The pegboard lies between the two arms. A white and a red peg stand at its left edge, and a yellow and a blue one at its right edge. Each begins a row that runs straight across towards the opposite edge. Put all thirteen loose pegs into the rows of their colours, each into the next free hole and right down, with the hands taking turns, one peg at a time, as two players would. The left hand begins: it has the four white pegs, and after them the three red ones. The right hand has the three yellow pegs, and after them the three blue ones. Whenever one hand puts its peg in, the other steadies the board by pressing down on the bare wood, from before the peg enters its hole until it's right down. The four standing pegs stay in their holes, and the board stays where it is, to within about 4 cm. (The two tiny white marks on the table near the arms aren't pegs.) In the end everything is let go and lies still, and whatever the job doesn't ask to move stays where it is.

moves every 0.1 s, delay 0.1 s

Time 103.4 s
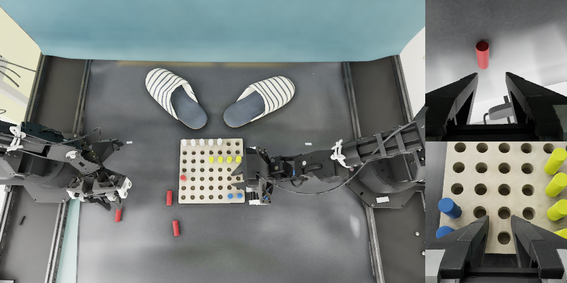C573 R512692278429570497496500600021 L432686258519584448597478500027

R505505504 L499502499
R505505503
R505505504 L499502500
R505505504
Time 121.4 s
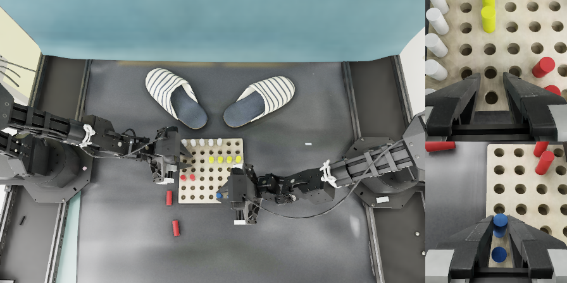C573 R502688266425566499498499600012 L482691291570571500500500400022

R502508500 L493507500499499503500
R502507500 L493507500499499503500
R503506500 L493507500500499503500
R503506499 L493507500499499503500
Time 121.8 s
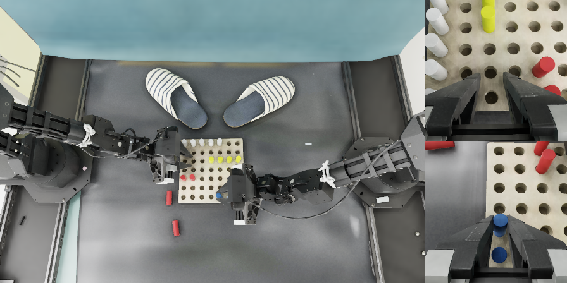C573 R502688266425566499497499600012 L482691291570571499500500400022

R503506500 L493507500499499503500
R503506500 L493507500499499503500
R504506500 L493507500500499503500
R503506500 L493507500499499503500
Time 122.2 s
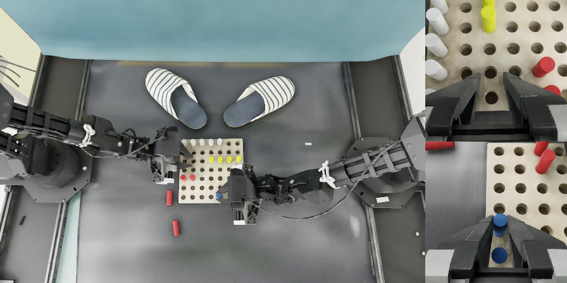C573 R502688266425566499498499600012 L482691291570571500500500400022

R502503500500500499514 L493507500499499503500
R500499500500500500511 L493507500500499503500
R500489501499500502508 L493507500499499503500
R500479500499500504500 L493507500499499503500
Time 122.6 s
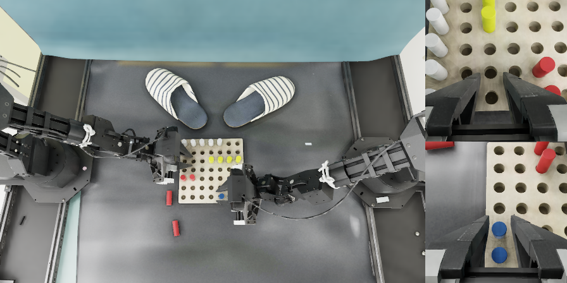C573 R502688266425566499498499600021 L482691291570571500500500400022

R505473506499500506500 L496486498498498498500
R510471513499500506500 L500464495497497492500
R517481523500500504500 L497463483486489496500
R521489529 L494472470475481502500
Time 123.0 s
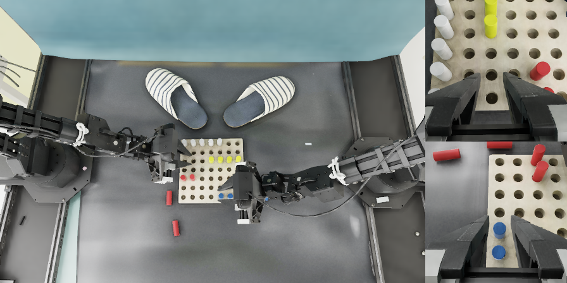C573 R503682267422562497497501600021 L482685291572569500504496400022

R523497531501501500500 L492486464470478509500
R524499529501501499500 L494491463469477511500
R518511522501500496500 L495493465469477513500
R512522514501499494500 L496492465469477514500
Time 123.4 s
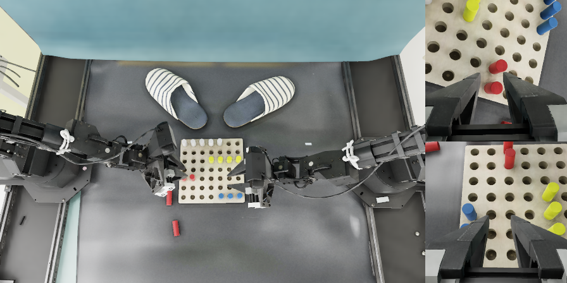C573 R510681276422562498499502600021 L479682280565576494534465412022

R507527507502499493500 L496492466470476515506
R506529504501499492500 L495493466470476516506
R504522504501500494500 L495494466472477517500
R502515504501501496500 L495495467472477519500
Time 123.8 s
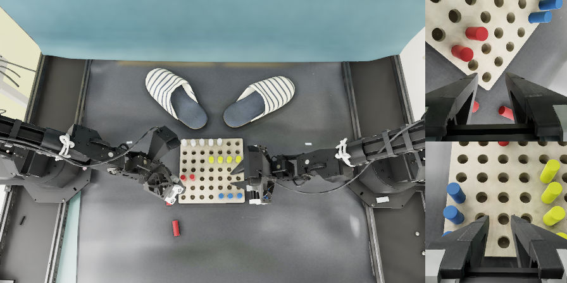C573 R512690278427569497497501600021 L477681269551584481569447450027

R504510503500501497500 L494497466472478521500
R506508503500501496500 L494498467473478522500
R505506503 L495497467473478523500
R504504503 L494497467474479524500
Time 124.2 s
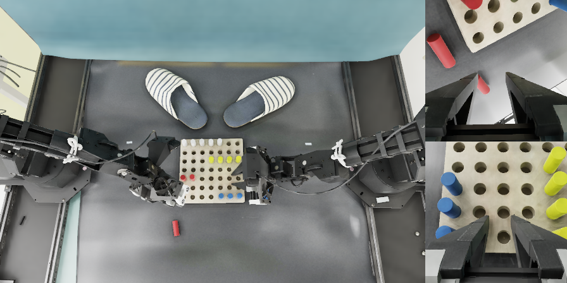C573 R513692278429570498497501600021 L475682260537587468589456486027

R504505503 L495499471477481523500
R504504503 L496501475480483521500
R504505503 L497508483487489517500
R504505503 L499515490493494513500
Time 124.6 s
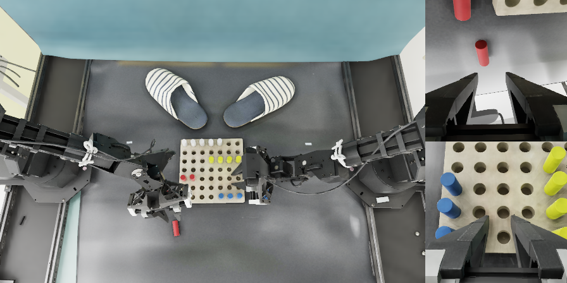C573 R513692278429570498498501600021 L473683251523585452597482515027

R504505503 L500510495497497507500
R504505503 L501504498498498503500
R505505503 L502498499
R505505504 L502497499
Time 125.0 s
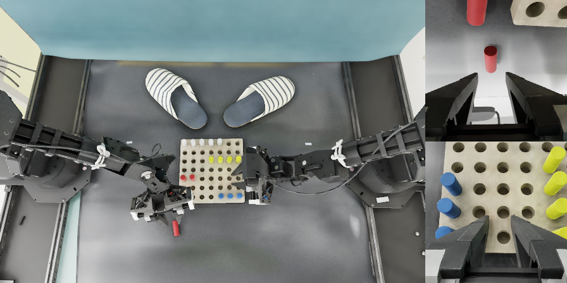C573 R513692278429570498498501600021 L472687249517585450598491519027

R504505503 L502497499
R504504503 L502496499
R504505503 L501497499
R504505503 L501498500
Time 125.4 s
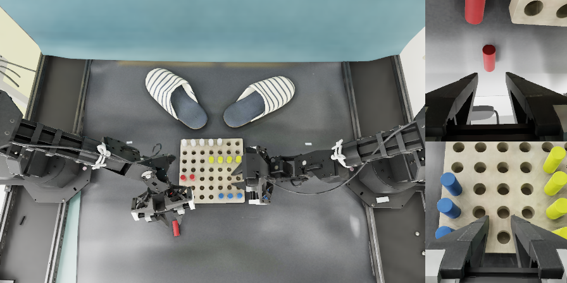C573 R513692278429570498497501600021 L473687249518584449598491519027

R504504503
R504504503
R504504503 L501505496500501502500
R504504503 L502511492501503504500
